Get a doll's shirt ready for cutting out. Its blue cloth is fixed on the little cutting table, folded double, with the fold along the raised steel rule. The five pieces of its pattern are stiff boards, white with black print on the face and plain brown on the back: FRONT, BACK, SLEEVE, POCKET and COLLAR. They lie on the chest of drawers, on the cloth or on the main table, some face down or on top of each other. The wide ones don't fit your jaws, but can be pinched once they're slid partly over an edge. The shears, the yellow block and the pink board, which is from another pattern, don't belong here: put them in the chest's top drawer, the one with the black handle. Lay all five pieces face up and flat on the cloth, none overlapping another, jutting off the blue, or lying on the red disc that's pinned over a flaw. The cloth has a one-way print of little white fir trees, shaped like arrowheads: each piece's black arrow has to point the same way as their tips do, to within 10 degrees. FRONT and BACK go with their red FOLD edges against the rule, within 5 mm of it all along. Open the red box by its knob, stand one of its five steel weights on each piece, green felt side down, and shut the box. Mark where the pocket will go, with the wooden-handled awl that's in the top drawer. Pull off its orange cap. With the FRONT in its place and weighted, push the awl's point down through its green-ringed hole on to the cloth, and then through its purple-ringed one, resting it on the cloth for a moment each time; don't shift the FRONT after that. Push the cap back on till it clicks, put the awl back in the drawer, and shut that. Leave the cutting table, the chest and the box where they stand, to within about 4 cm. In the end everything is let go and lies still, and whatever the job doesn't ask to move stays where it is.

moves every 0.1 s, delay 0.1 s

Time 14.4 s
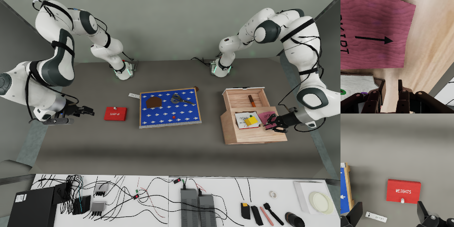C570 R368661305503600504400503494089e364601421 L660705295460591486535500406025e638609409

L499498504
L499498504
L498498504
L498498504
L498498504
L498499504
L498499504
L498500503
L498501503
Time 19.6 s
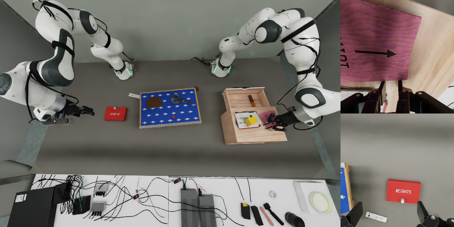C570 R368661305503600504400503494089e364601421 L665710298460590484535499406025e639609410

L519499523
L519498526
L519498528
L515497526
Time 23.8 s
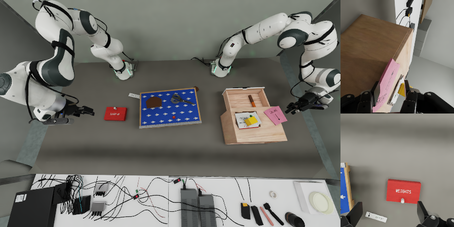C570 R368661305503600504400503494089e364601421 L707704322423528442498409460044e676624420

L509515500464504504500
L508509497473503503500
L507503496480502503500
L506497494488502502500
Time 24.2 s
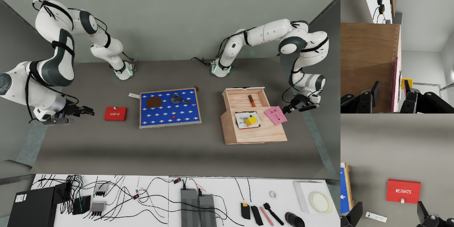C570 R368661305503600504400503494089e364601421 L708711324421506439499400492044e685635420

L506493493493502502500
L505491494496502502500
L505492494497501502500
L504493495497501502500
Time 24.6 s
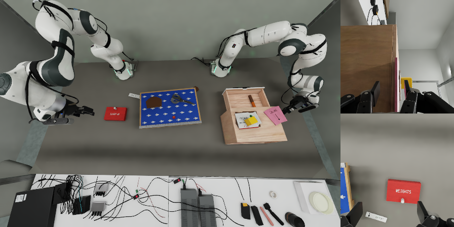C570 R368661305503600504400503494089e364601421 L709711324421503439498400498044e687638420

L504495496497501502500
L503496496498501502500
L503499497
L502501498
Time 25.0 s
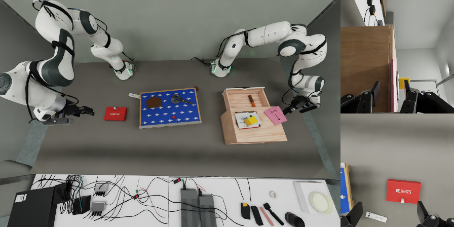C570 R368661305503600504400503494089e364601421 L709710323420501440499400500044e687639420

hold
hold
L500498500
L500497500
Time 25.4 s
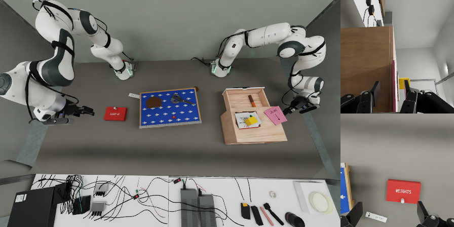C570 R368661305503600504400503494089e364601421 L710711322420499440500400501044e688641420

L500498500
hold
hold
hold
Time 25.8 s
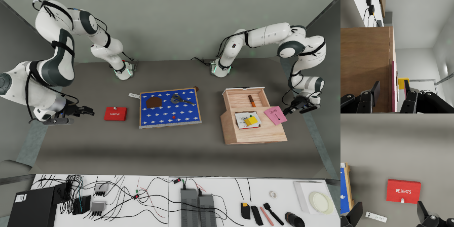C570 R368661305503600504400503494089e364601421 L710710322420499440500400500044e688641420

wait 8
L492499498
L485499496
L474500493
L466501491
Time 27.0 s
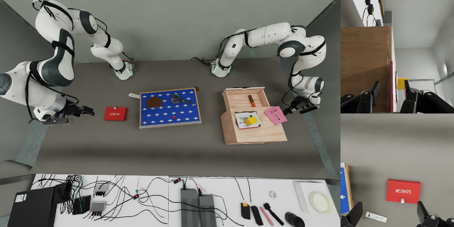C570 R368661305503600504400503494089e364601421 L709709322420499441501400501044e687640420

L467502491
L471503492
L481503496500498497500
L489504499499498497500
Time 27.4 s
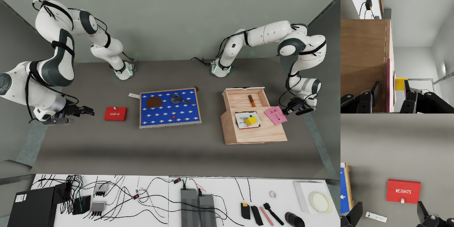C570 R368661305503600504400503494089e364601421 L700709319419498441503400499044e685637418

L495504501499498497460
L498505500499498497460
L498506500499498497460
L498506500499498497475
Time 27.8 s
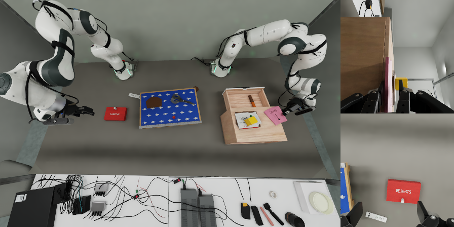C570 R368661305503600504400503494089e364601421 L699708319419499441502400499018e684635418

L498504500499498498491
L498502500499499499495
L499501500500500499495
L499501500500500499495
